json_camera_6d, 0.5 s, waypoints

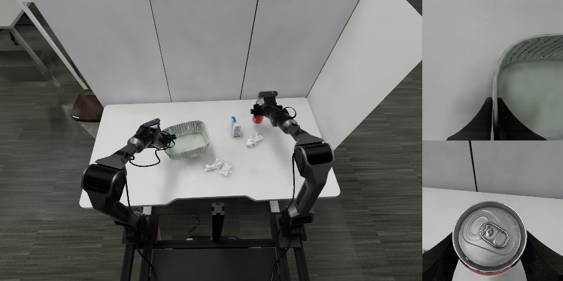R 242 -167 1074, -12 -36 93, 99 -14 7, 57. L -217 16 1024, 5 18 98, 96 -30 0, 3. Camera 1007, -1 -52 -86
{"right": {"position": [0.242, -0.167, 1.074], "rotation": [-0.103, -0.923, -0.372, 0.988, -0.139, 0.071], "gripper": 0.057}, "left": {"position": [-0.217, 0.016, 1.024], "rotation": [-0.291, -0.938, 0.187, 0.955, -0.296, 0.001], "gripper": 0.003}}

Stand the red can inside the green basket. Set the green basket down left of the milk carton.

{"right": {"position": [0.172, -0.204, 0.987], "rotation": [-0.187, -0.906, -0.380, 0.954, -0.259, 0.149], "gripper": 0.016}, "left": {"position": [-0.206, -0.023, 1.042], "rotation": [-0.167, -0.965, 0.202, 0.980, -0.185, -0.076], "gripper": 0.000}}
